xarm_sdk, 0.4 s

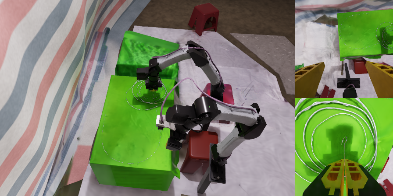R 407 -181 29, 2 -15 -99, -98 -20 1, 0. L 272 275 302, 45 -2 -89, 2 -100 3, 94. Camera 283 762 1192, 10 -60 -80, -99 -17 0
right.set_servo_cartesian([407.1, -180.7, 28.7, 179.2, -8.8, -78.3])
right.set_gripper_position(4)
left.set_servo_cartesian([272.1, 274.9, 302.2, 178.1, -26.8, 2.2])
left.set_gripper_position(849)

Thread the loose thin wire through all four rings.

right.set_servo_cartesian([405.7, -170.6, 124.6, 192.1, -26.6, -84.3])
right.set_gripper_position(0)
left.set_servo_cartesian([272.1, 274.9, 302.3, 178.1, -26.8, 2.2])
left.set_gripper_position(850)
